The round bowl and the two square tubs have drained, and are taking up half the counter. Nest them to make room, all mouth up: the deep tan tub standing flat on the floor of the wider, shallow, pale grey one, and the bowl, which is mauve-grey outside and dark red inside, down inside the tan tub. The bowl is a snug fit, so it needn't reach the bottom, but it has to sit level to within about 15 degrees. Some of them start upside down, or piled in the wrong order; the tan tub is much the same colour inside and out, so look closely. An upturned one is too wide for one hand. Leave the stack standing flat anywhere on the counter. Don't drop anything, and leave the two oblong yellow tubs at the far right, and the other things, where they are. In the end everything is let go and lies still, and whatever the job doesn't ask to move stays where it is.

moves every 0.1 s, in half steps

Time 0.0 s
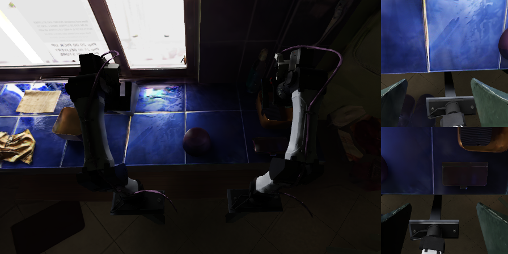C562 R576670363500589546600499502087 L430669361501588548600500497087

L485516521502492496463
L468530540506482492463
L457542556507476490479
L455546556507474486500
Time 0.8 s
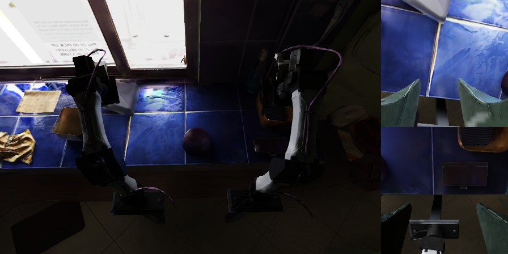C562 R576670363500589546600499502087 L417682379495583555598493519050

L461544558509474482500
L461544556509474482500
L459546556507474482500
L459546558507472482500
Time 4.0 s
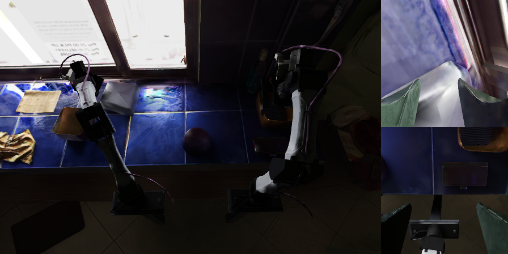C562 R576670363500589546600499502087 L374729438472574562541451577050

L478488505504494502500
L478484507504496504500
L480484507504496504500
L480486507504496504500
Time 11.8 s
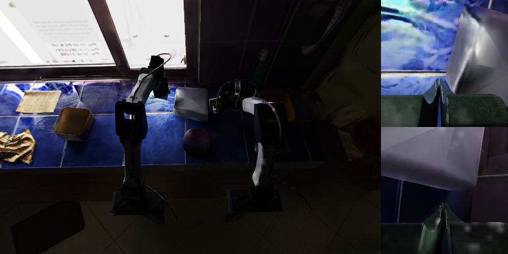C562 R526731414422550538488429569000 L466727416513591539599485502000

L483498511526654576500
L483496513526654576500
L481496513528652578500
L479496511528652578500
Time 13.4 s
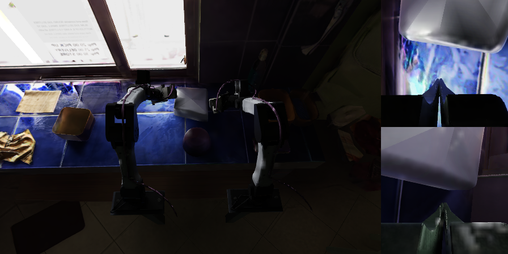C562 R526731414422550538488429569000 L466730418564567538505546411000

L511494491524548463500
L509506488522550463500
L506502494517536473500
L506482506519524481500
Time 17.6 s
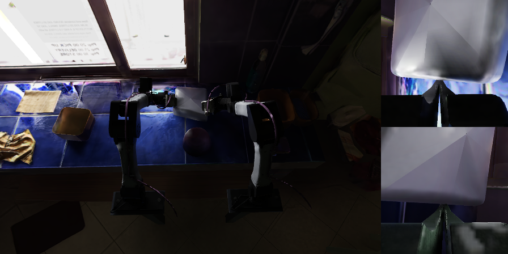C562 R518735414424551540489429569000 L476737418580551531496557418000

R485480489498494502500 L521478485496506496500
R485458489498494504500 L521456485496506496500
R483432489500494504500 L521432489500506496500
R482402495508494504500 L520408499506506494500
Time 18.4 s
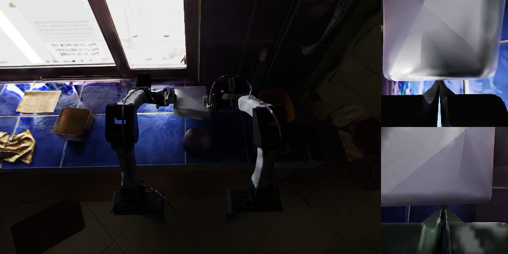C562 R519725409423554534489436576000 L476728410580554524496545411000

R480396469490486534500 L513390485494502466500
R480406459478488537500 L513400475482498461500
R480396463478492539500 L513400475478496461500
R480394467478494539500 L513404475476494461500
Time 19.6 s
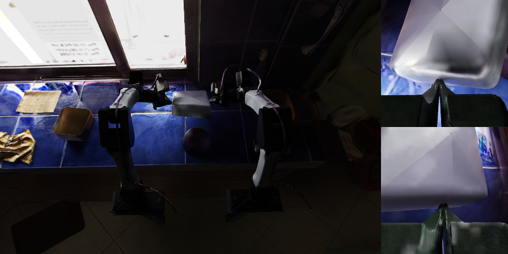C562 R519715401411541520508471595000 L476716400589542519519505402000

R483432489511490515500 L516440505513508485500
R483432489511490513500 L516440507513508485500
R483432489513490513500 L516440507515508485500
R483418489499496516500 L516428509499502482500
R483406487483502519500 L516416509485496477500
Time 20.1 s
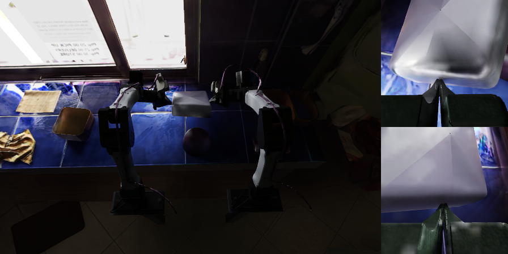C562 R519714401411541520510475596000 L476715400589542519521501402000

R483408487469508522500 L515418513471490474500
R481418487461512526500 L516432509459486474500
R483432483436520529500 L516446505436480468500
R483438483416526534500 L516458503416472463500
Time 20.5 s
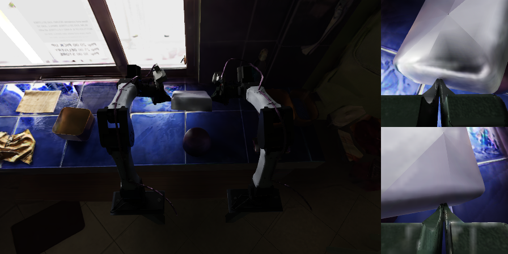C562 R519709401411540521523500597000 L476708401589541521532477408000

R481444487404530535500 L516470505402466461500
R481460485394532536500 L516476501392464460500
R481470481388534538500 L518470501390464460500
R479468481386534538500 L520464501390464460500
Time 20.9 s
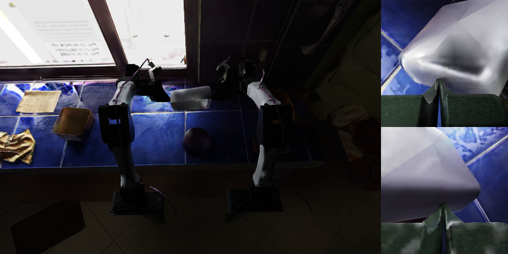C562 R519708402411539521540550577000 L475710401589541520545431443000

R479464481386534538500 L520460503390462458500
R477460481386534538500 L520460503390462458500
R475460479386534538500 L520460505390462458500
R473460481384534538500 L520462505390462458500
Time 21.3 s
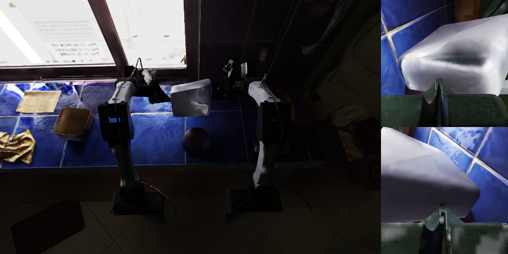C562 R520708402411539522544585527000 L475709401589540521541409499000

R471460480384534540500 L522464505390462458500
R471462482384534540500 L526470501386464458500
R472476490405530525500 L524494505403468473500
R474496497423524512500 L523510513425472488500
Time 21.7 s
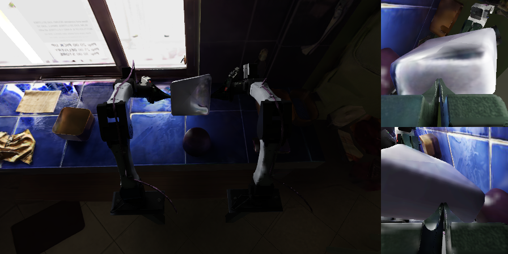C562 R521707403411539523532591473000 L474706403589539523523417550000

R473510509442522499500 L521524523444476501500
R475510525456520490500 L518536529451478509500
R476504529465522484500 L518542531457478516500
R476500529471522482500 L518542535461478520500
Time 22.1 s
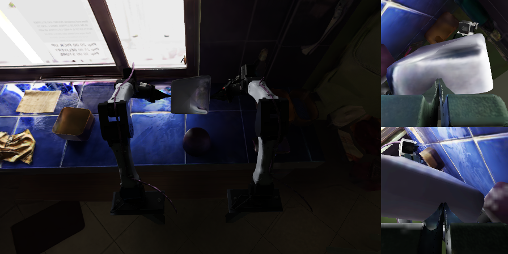C562 R521713406417551523532577445000 L473711406584548525517433572000

R477502525471522480500 L518534535465476522500
R477504523471522480500 L518528535467476522500
R475512523471522480500 L518532535469476522500
R475518523473522481500 L518536537469476522500
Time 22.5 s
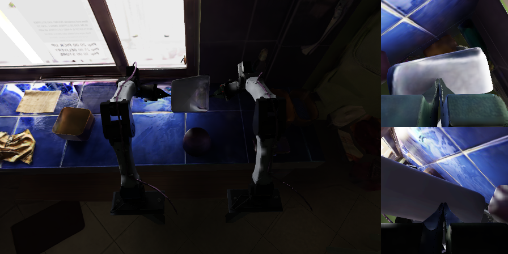C562 R522717410428565524532561428000 L473716411573564526513450586000

R475518523475522483500 L520538535471478520500
R475514519479520485500 L520534531475480517500
R473506517483516489500 L521528527481484513500
R473492509490508495500 L523514521490492507500
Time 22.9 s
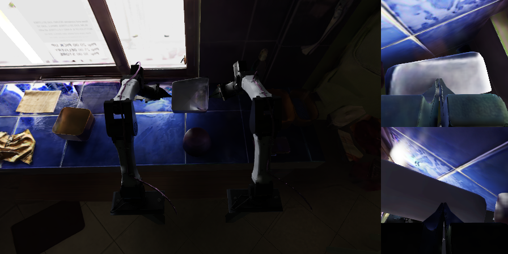C562 R522723413438575522529548417000 L472722414563574524507463593000

R472490504496502496500 L523510515494498506500
R474490501498498494500 L523508513498502506500
R474492501500498492500 L523508511500504508500
R472494500500496492500 L523510511500504508500
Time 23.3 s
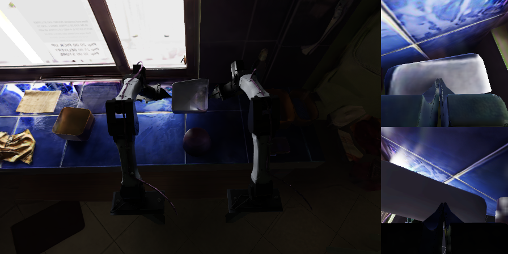C562 R522726413444580521529543415000 L472725414556579523506468595000

R474494501500496492500 L525510511500504508500
R474492501500496494500 L525508511500506506500
R474486501 L525502511502506502500
R472478500504494504500 L525498511502506498500
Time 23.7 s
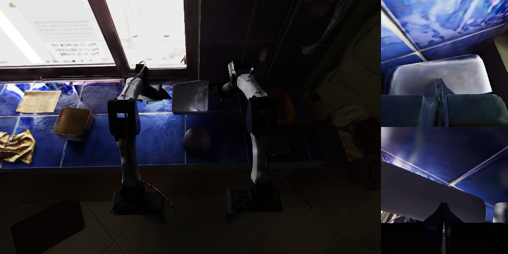C562 R522729414451585520532539413000 L472728415550584522507471595000

R472474498504494506500 L526494509502506496500
R472474496504494508500 L526492509504508494500
R470474496504494508500 L526490509504508492500
R470474496504494508500 L526490509504508492500
R470474496504494508500 L526490509504508492500
R470472496504494508500 L526490509504508492500
R470484496495506512500 L526502507497494490500
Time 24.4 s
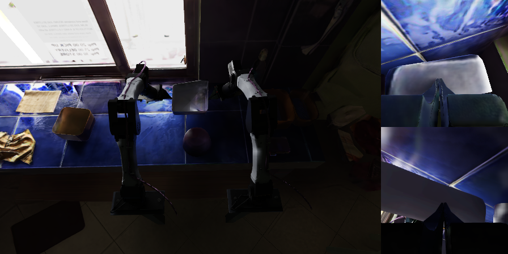C562 R522729414452585520531538413000 L472728415549584522507471596000

R472498496489518515500 L526516507489482485500
R472516494489516515500 L526534503487484485500
R473532483487512513500 L526546495487488485500
R473530483491504512500 L528546498493498488500
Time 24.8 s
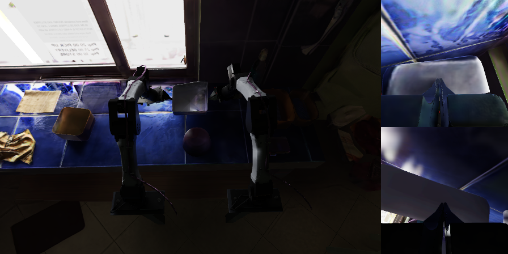C562 R522733415452585523521537409000 L471733416549584523497475597000

R473530481493500512500 L528550494493502490500
R473518481493496510500 L526536493495504490500
R473506481493494510500 L526522493497506490500
R491494489495492510500 L510506505499506490500
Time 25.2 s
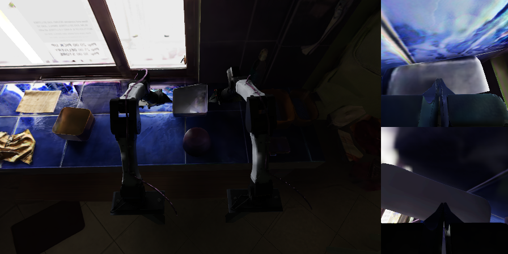C562 R522738415452585522519535408000 L471738415549585522495477597000

R506488498497492510500 L493502514501506490500
R520476501499492510500 L481492513501506490500
R532462508506494508500 L467476518505506490500
R538438506508494504500 L449434513508504494500
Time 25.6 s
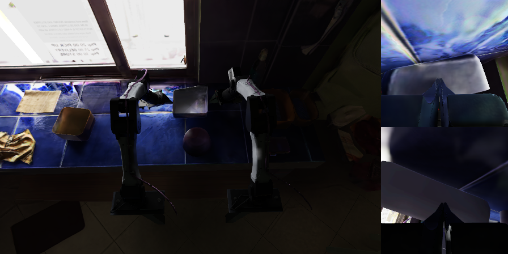C562 R523737413448584516520530407000 L472737414552584517497482598000

R544420504510496503500 L431400508510502497500
R548406507512498501500 L414406505520512507534
R558396509516502499500 L399412511535520518534
R551404487522492501540 L395428510543528526523
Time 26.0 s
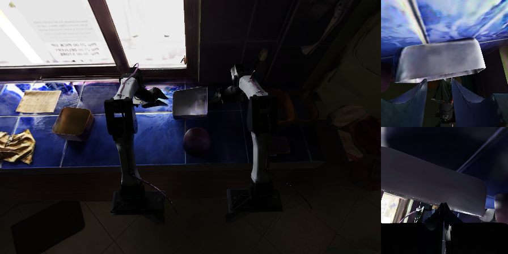C562 R524732410445583511521526406000 L466730410554583512502485599033

R538412460530482506540 L396444504540530530500
R529432441528478506536 L400458505536526532500
R524452427524474507509 L398466502536526534500
R522464421522470507505 L394464500534526534500
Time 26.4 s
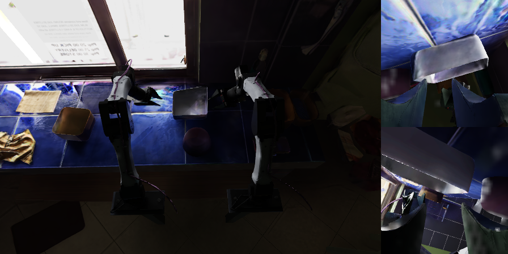C562 R524724400439578511530536412047 L457726408550586514520473594033

R524466427522472507500 L396462498532524534500
R526464457552446499500 L386462496536526536500
R531466484581418488500 L378462491538530540500
R532472496603396482500 L371462483538534544500
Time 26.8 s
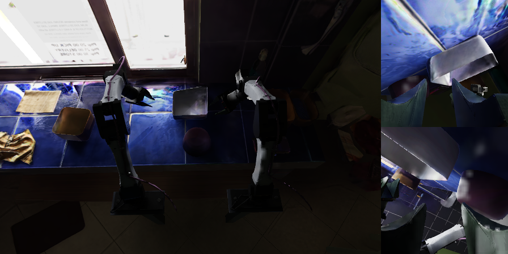C562 R524722393434575507552552432047 L447723406543588519536464586033

R532472506617384480500 L367470475534536546500
R530480508619378478500 L367478469532538546500
R526484505619376476500 L368484465528538546500
R526486509622374475500 L368484461528538546500
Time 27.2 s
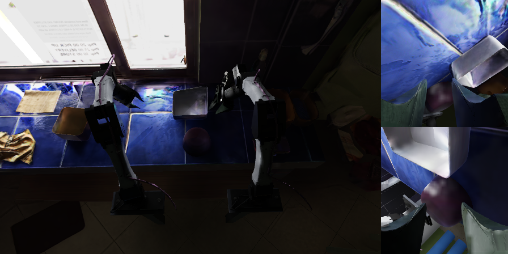C562 R524722392434575507575566504047 L434721401534591524557460572033

R529484512622376475500 L368482463527538548500
R531476516624376475500 L368478465529538548500
R535468518628376475500 L368478465529538548500
R533478490601398487500 L370478463529538548500
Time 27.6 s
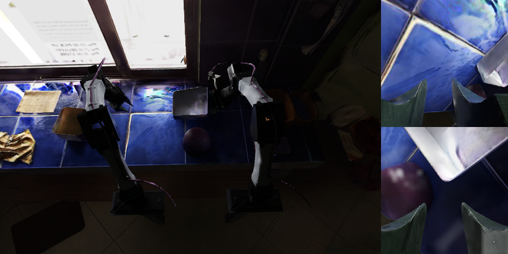C562 R523722392434574507552539576047 L421719396526591531575461554033

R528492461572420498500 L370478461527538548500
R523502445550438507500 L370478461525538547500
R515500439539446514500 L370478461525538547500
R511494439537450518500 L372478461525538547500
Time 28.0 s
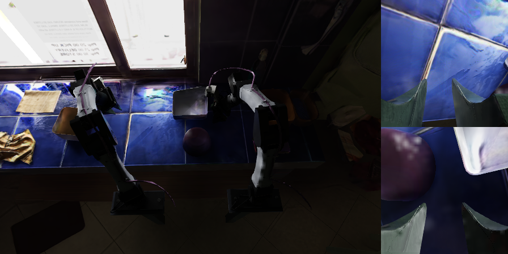C562 R524725383430571500525525594047 L409718393520590538587466535033

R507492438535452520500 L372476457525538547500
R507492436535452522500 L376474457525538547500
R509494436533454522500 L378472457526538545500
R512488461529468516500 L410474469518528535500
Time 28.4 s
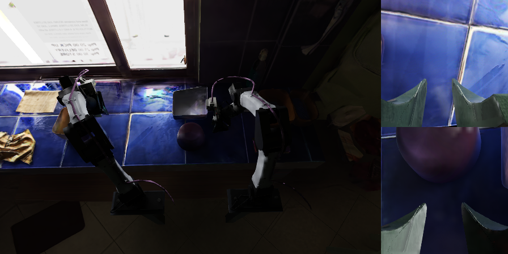C562 R522728371423563486496516599047 L393717387512587547597480513033

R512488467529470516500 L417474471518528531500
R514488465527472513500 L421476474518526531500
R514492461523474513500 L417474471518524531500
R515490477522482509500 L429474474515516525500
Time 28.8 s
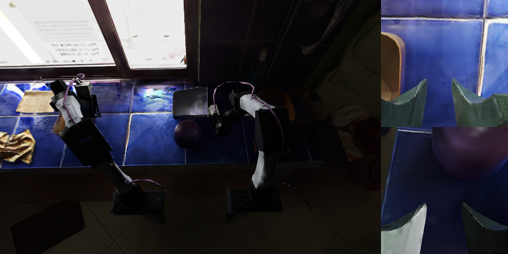C562 R521729364422559479481509598047 L386717384510585552599489499033

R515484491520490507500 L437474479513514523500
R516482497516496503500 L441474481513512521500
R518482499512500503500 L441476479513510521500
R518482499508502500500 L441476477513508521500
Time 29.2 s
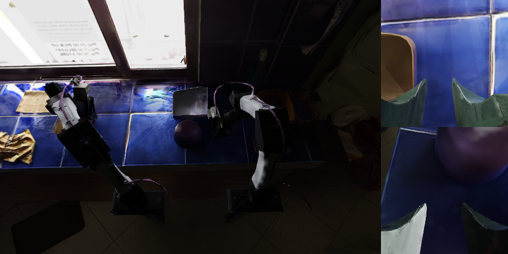C562 R521729364421558479477505597047 L382716383510583555599494491033

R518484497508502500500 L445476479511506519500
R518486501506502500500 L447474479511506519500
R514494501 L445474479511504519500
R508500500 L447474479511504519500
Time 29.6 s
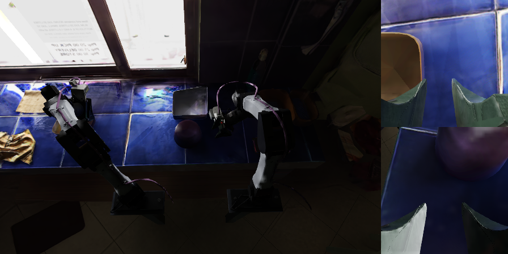C562 R523727364420558481478502597047 L380716382510582556599497487033

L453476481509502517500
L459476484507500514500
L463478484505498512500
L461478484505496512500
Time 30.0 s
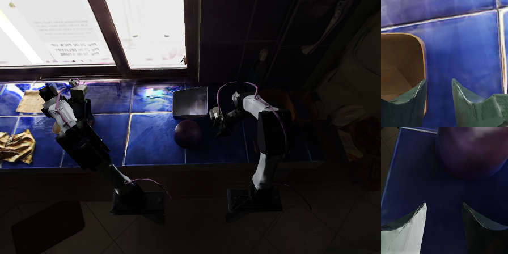C562 R523727364420557481477501597047 L378716382510581558599499484033

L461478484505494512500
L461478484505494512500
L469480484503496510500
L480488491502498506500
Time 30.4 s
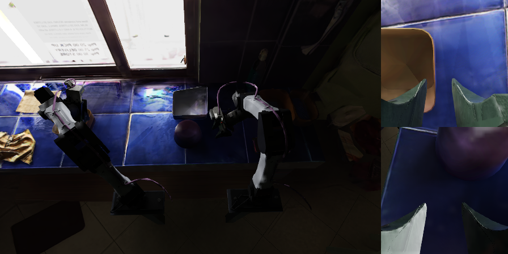C562 R523727364420557481478501597047 L375713380507580560599503485033

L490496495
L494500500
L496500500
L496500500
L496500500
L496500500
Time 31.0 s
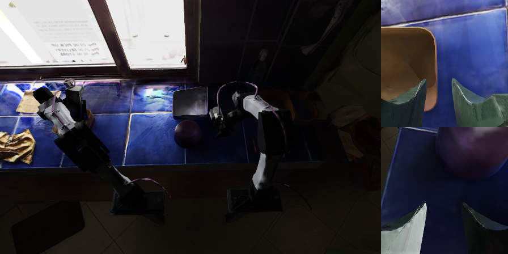C562 R523727364421558481477502597047 L374713380506580560599504485033

hold
L490528501
L484558503
L492562498
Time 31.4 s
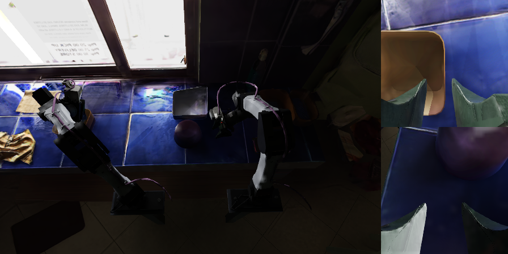C562 R523727364421558481477502597047 L371714381502578563599508486033

L503580490490502491500
L504590494492502494500
L504592494490502491500
L511584489489502489500
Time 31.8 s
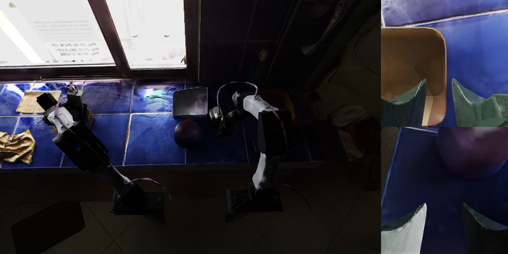C562 R523727364421558481477502597047 L370721381502578562599508486033

L508562492490502491500
L508546492492502492500
L508540492492500492493
L508540492492500492493
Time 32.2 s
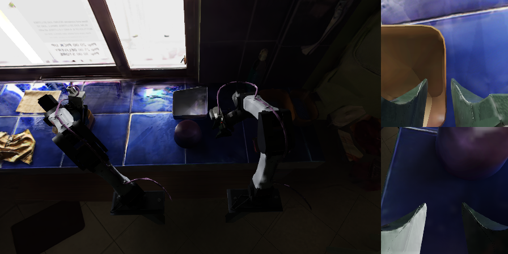C562 R523727364421558481477502597047 L370723381502578562599508486029

L508540492492500492500
L508540492492500492500
L508536494494500494500
L504522496
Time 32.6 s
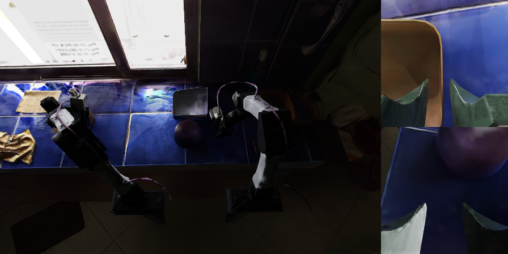C562 R523727364421558481477502597047 L371728380505580560599505485027

L502506500498500498493
L500500502500500500493
hold
hold
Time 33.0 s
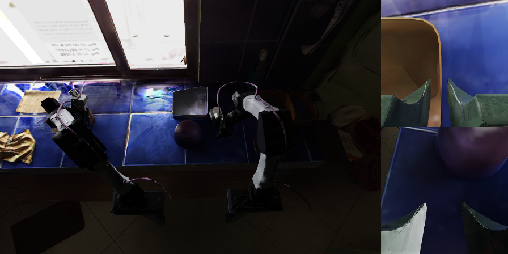C562 R523727364421558481477502597047 L371728380505580559599504485021

hold
hold
L500496502500500500479
L500498502500500500479
L500498502500500500493
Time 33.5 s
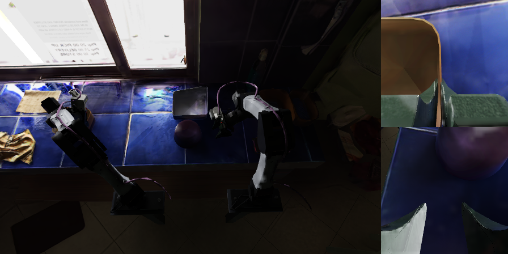C562 R523727364421558481477502597047 L371728380505580559599505485003

hold
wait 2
L512462503500504500498
L524426503500508500498
L546424508504516502498
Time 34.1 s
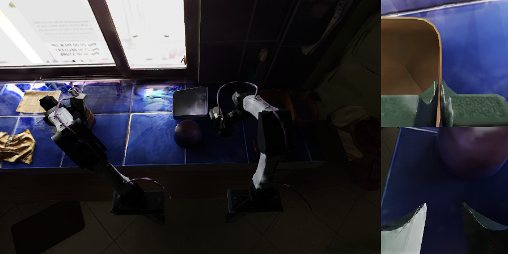C562 R523727364421558481477502597047 L373726379508582556599501485002

L567432516508524506498
L585434523512530509498
L573438518514528509498
L578448510512528507498
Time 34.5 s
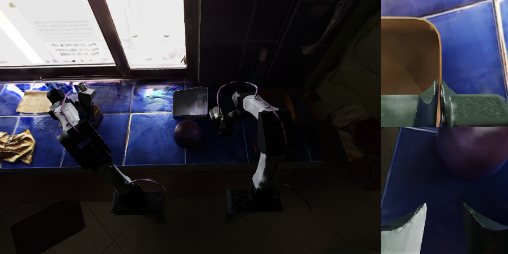C562 R523727364421558481477502597047 L383720381513582556597502474002

L586456505510530503498
L602460506508534502498
L582460506510528503498
L582456506512528503498
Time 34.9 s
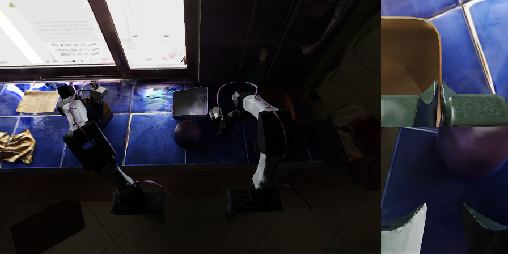C562 R523727364421558481477502597047 L395718382520582553592502462002

L586458505510528501498
L600458503510534501498
L582460504510528501498
L582460502510528501498
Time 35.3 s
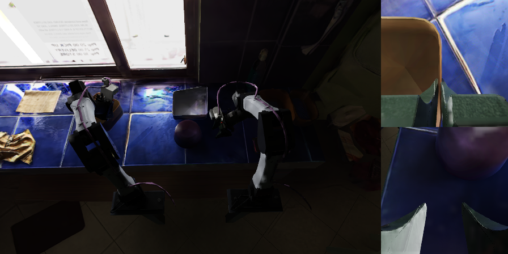C562 R523727364421558481477502597047 L407715383527582550587502451002

L586460503510528501498
L600458503510534501498
L580460500510528501498
L578460500512526501498
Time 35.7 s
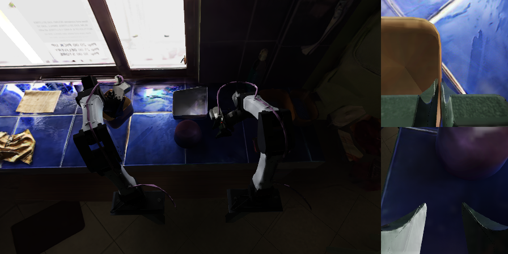C562 R523727364421558481477502597047 L418713384533582546580501440002

L582458500512528501498
L598456501512532499498
L578458500510526499498
L576456502512526499498
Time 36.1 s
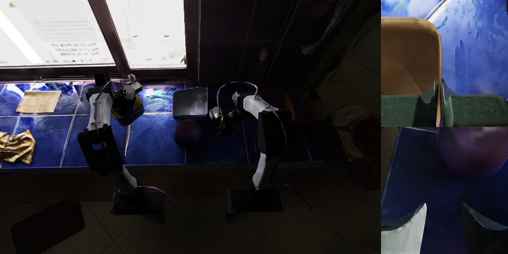C562 R523727364421558481477502597047 L430712385539583541572500431002

L580450506514528499498
L594444511516532499498
L573442512516526499498
L573442514516526499498
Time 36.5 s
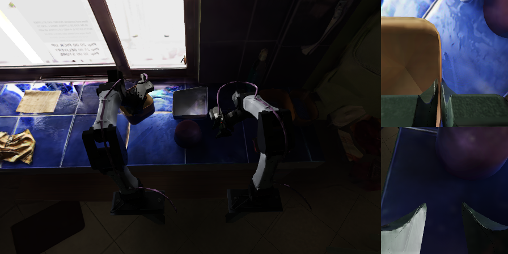C562 R523727364421558481477502597047 L443710385544583535562499422002

L577444512516528499498
L593446513514532497498
L573456512512526497498
L571464514510526497498
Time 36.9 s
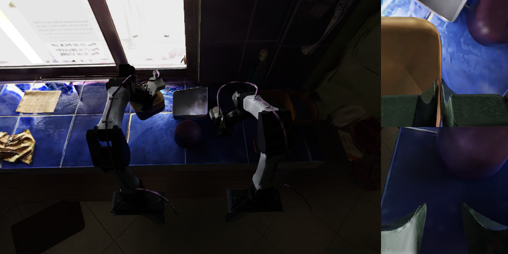C562 R523727364421558481477502597047 L455705386548582531552502415002

L577468512508528496498
L595466513508532496498
L576466510510526497498
L575470514510526497498
